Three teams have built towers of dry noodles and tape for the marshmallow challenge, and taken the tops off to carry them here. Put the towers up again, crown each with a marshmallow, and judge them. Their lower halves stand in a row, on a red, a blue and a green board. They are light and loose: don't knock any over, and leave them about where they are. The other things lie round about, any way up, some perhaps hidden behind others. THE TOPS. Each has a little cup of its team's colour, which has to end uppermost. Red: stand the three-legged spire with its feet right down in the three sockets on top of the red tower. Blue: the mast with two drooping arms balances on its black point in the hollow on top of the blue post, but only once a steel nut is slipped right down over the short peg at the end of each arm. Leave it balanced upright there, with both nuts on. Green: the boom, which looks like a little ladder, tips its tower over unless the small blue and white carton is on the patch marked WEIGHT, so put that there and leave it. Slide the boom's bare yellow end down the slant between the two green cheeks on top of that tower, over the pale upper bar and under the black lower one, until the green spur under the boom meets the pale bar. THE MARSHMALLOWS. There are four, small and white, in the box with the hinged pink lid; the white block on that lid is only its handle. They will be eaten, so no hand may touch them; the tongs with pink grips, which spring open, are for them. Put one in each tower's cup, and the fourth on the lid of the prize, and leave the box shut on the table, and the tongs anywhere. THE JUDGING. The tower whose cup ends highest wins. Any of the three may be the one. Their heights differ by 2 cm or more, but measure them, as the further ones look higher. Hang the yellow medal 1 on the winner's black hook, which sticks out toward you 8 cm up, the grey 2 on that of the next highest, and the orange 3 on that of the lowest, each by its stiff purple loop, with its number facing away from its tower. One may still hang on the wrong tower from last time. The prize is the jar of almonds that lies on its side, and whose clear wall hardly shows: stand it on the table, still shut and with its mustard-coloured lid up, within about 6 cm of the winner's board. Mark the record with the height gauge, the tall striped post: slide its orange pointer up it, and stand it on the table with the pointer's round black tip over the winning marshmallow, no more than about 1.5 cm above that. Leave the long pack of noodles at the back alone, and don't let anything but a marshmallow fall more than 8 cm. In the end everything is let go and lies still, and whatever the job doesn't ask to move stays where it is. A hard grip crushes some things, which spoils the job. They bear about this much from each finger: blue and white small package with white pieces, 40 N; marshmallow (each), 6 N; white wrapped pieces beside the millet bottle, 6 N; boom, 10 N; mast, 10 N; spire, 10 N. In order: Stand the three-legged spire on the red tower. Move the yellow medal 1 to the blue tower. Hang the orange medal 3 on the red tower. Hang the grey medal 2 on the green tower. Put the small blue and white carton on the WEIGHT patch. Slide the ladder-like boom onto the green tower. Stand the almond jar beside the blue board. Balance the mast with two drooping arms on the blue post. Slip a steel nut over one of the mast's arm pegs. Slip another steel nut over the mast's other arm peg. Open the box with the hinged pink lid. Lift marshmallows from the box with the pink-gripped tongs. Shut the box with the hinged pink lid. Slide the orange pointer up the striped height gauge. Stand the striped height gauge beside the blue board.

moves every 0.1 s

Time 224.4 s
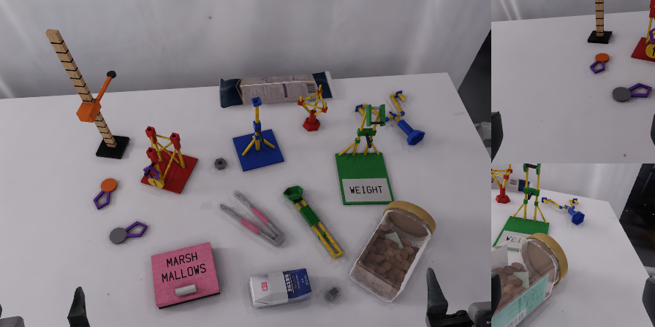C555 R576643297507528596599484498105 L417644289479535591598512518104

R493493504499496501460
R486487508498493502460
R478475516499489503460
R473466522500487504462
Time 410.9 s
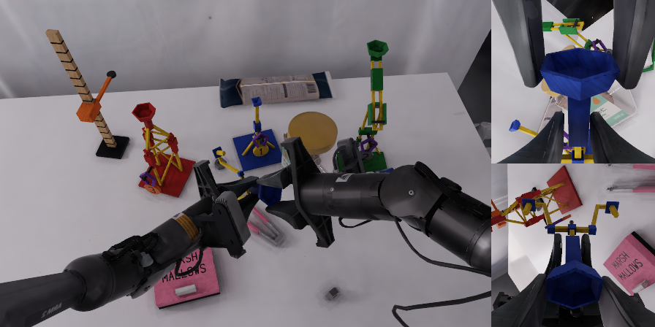C555 R502629322431560539531574440037 L499636330572523566530575441015

L500500500500500500495
hold
hold
hold
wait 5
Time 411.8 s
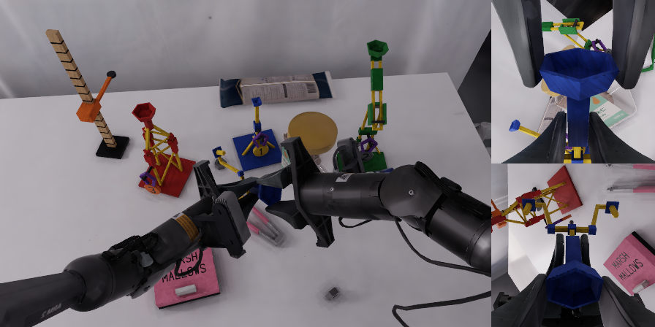C555 R502629322430560539531574440037 L499636330572523566530575441013

R500500500500500501516
R500500500500500500516
R500500500500500500509
hold
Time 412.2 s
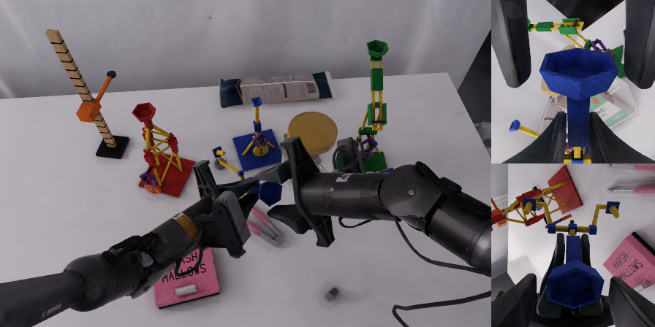C555 R502629322430560539531575441053 L499636330572523566530575441013

hold
hold
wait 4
R508494497 L488503499497496500500
R515489493 L476507497494493500500
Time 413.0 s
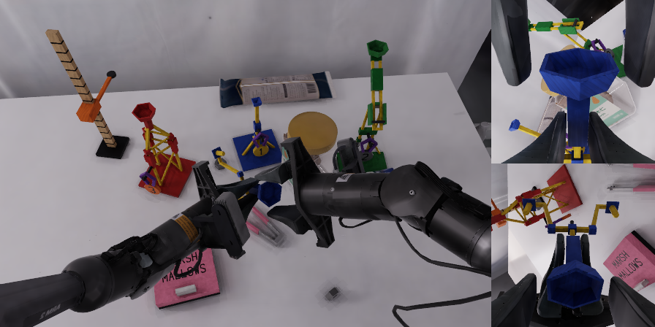C555 R502629322430560539531574440053 L498636329571523566530575441013

R521485487502499499500 L464512485491492501500
R525484484503499498500 L457516476489492501500
R521504480507494492500 L479511462493505503500
R517523477511489486500 L503505453499517505500
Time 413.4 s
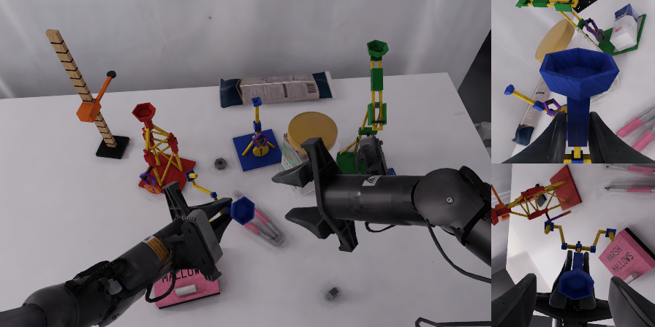C555 R508625317431561539536576445053 L489639321569529566531570436013

R515538475517484480500 L523500446503528506500
R515542475521481477500 L530500444504531506500
R517541477524480476500 L531501439502532505500
R519540478525480476500 L530502435500532504500
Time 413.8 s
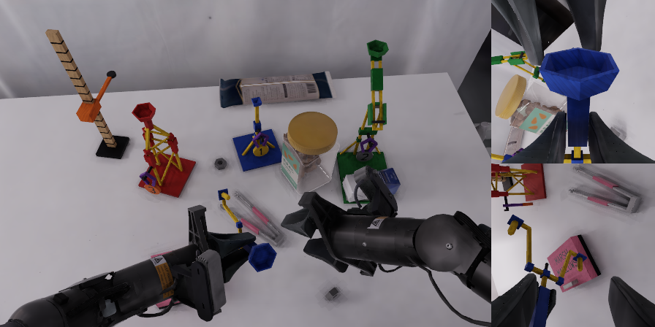C555 R514639308437568538562573471053 L498639304585533541504574433013

R521537480525480476500 L524504435496529503500
R523535482525479476500 L518506436493526503500
R523534484526479476500 L511508443490520503500
R522533485526478475500 L507509449488516504500
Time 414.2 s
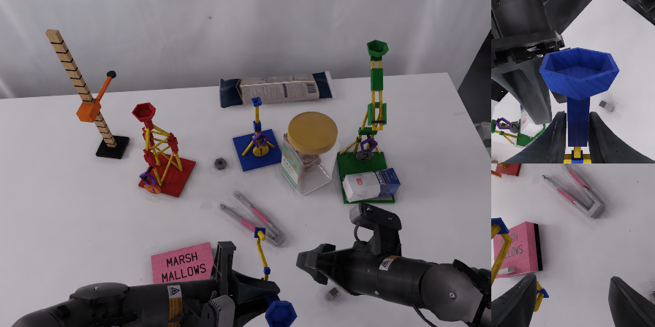C555 R520651301445572542581558506053 L505641285591538515483569430013

R521533485525478475500 L503508459488511504500
R521533486525478475500 L501507467489508503500
R521532487523479476500 L499505479493505502500
R521530489521481477500 L499503488496503501500
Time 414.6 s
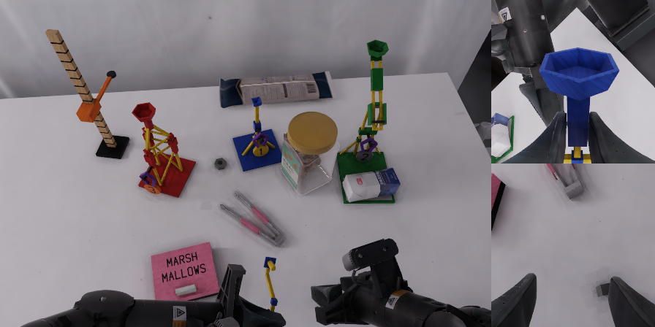C555 R527662296453574548587531538053 L506643277591541504476561425013

R520525491518483479500 L500501494
R519522492515485481500 L500501495
R517517494512488484500 L500501496
R515514496510492486500 L500501496
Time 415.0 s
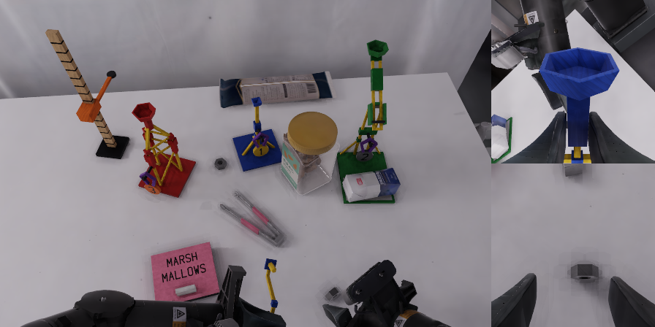C555 R531668294457574552582509556053 L506643276591541503475561425013

R511509498506496491500 L500501496
R509505500504499495500 L500501496
R507503501 L500501496
R505503501 L500501496
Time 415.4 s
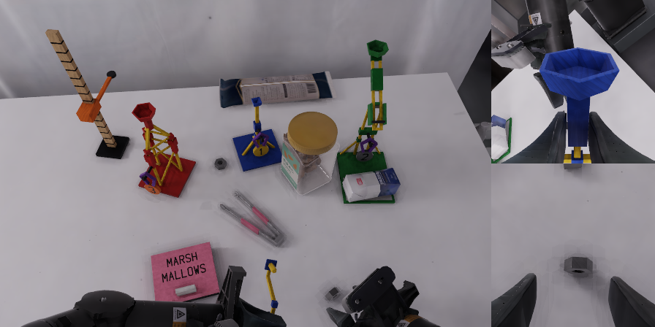C555 R533669293459574554580501560053 L506643276591541503475561425013

R505502500 L500501497
R505502500 L500501497
R505502500 L499501497
R505503500 L499501497
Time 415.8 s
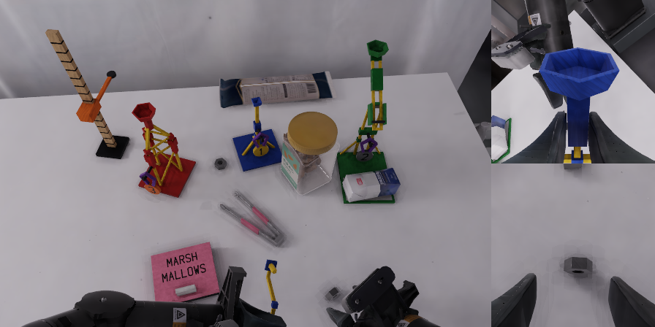C555 R533669293459574554580501560053 L506643276591541502475561425013

R505503500 L500500498
R505503500
R505503500
R505503500
R505503500
R505502500
R505502500
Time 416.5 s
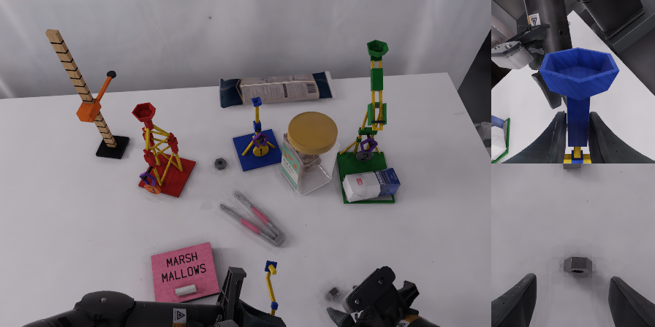C555 R533669293459574554580501559053 L506643276591541502475560424013

R506506502501502498492
R507510504501503497492
R505512507501503498495
R502513509501503499500
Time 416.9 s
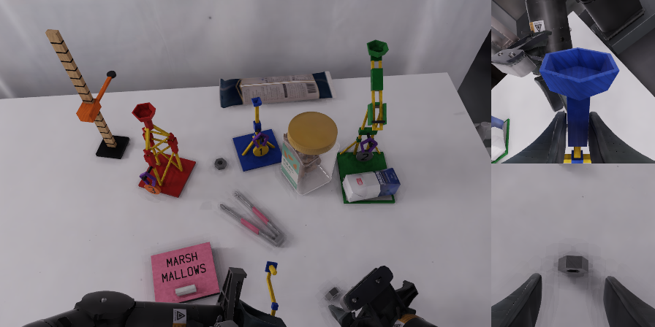C555 R534672294462575554581500558045 L506643275591541502474560424013

R499512510
R498512510
R499507508
R498505508
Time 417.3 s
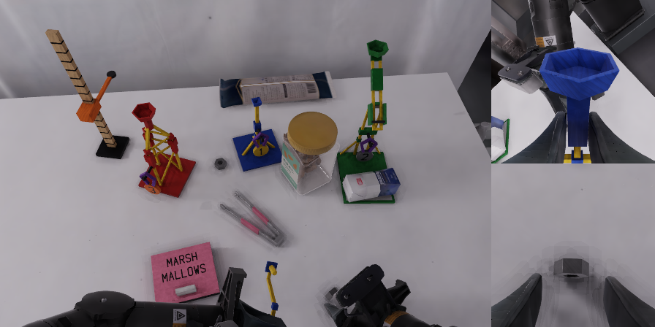C555 R533677296463576554582499557045 L506643275591541502474560424013

R498504508
R498503508
R497502508503501501500
R497502508503501501500
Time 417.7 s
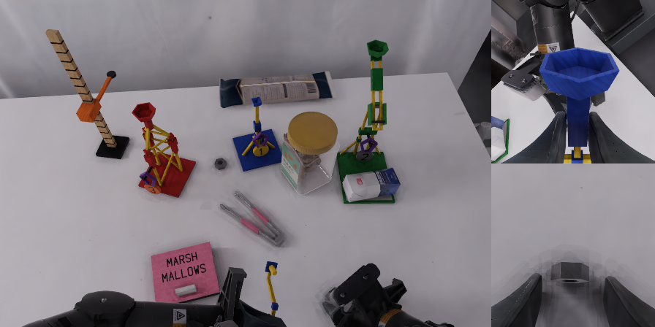C555 R532679298464576554582499557045 L506643275591541502474560424013

R496500507502500502500
R494497505502500503500
R495496503
R497496503
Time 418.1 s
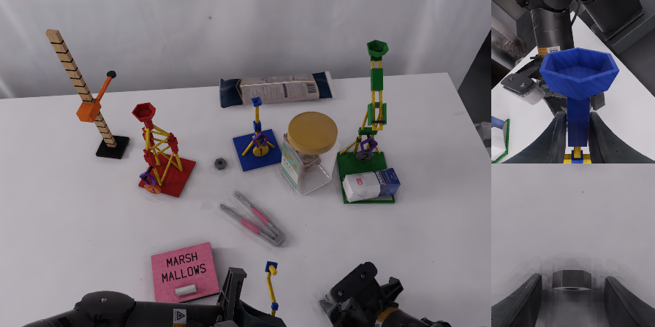C555 R531679298463575554582499557045 L506643275591541502474560424013

R498497503
R499497503
R499497503
R499497503
R499497503
R499497503
R499498503
R499498502
R500498502
R500498502
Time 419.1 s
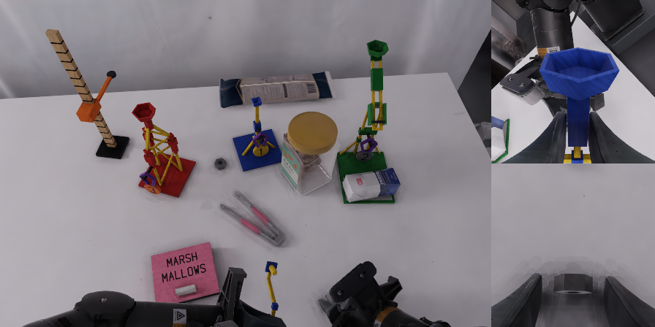C555 R531679299462575555582500557045 L506643275591541502474560424013

R500499502
hold
R500498502
R500498502
R500499501
R500499501
R500498502
R501499502
R501499502
R500498501500500500495
R500499501501500500495
R500499501501500500490
R501499501501501501490
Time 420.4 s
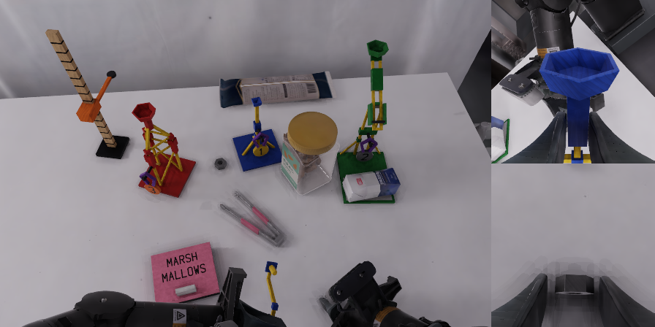C555 R530679299462575554582500557035 L506643275591541502474560424013

R501499502501501501490
R501499502501501500490
R501499501500500500490
R502499501500500500490
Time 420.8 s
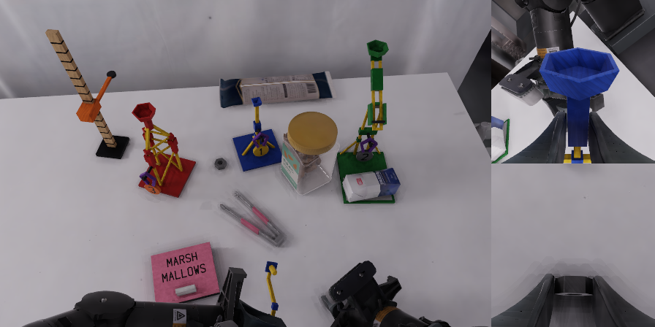C555 R530678299462575555582500557027 L506643275591541502474560424013

R502499501500501500495
R501499500501500500495
R501499500500500500495
R501499500500501500505
hold
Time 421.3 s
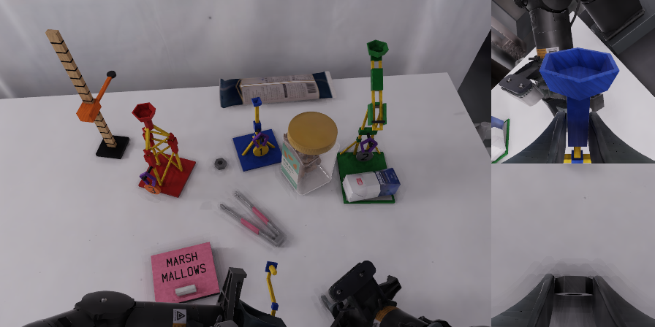C555 R530678299462575555582500557027 L506643275591541502474560424013

hold
hold
hold
hold
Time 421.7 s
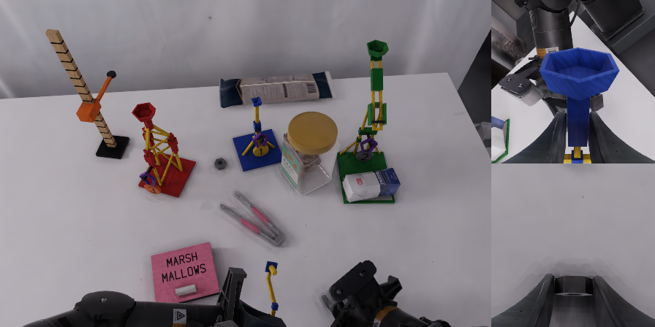C555 R531678299463575555583500556027 L506643275591541502474560424013

hold
hold
R500494501
R500488501
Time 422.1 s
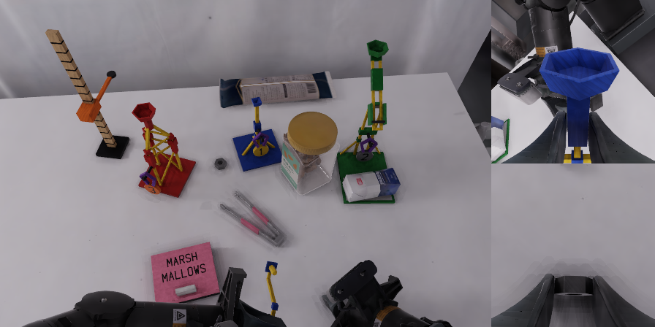C555 R531677299462575555582500557027 L506643275591541502474560424013

R500482500
R500480500
R497480499496502504500
R493482497492504507500
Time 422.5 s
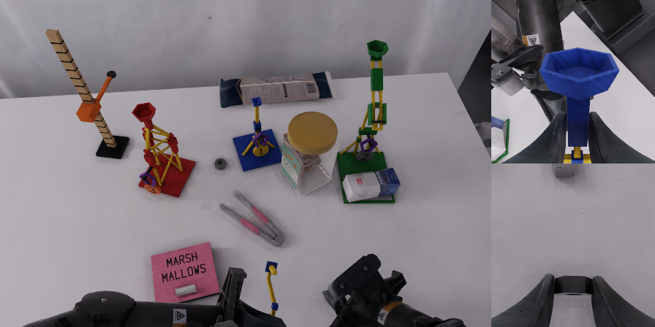C555 R530671298461575554583502556027 L506643275591541502474560424013

R485481494485509514500
R480479493480512519500
R477475492476515522500
R477473492473517523500
